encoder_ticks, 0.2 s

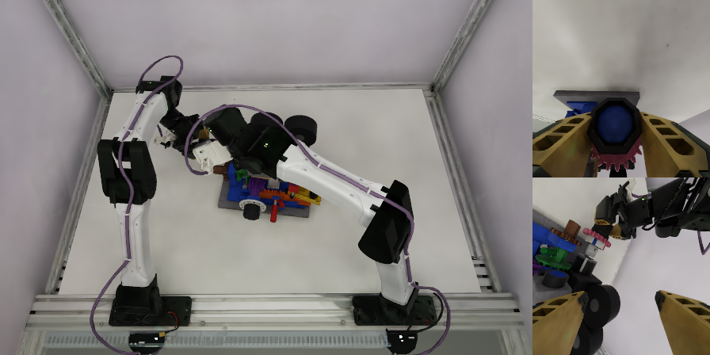R joints 56 113 113 -44 28 -77, 360 91 269, 74 27 -62, 50 39 77, 81. L joints -4 134 120 -77 28 -87, 447 197 85, -5 -46 -89, 99 -12 1, 50. Camera -159 -4 966, 49 2 -87, 0 -100 -2
2682,3335,3336,1547,2362,1166,81,2000,3569,3412,1176,2363,1063,50

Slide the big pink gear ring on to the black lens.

2682,3335,3336,1547,2362,1166,82,1997,3558,3392,1192,2364,1059,9
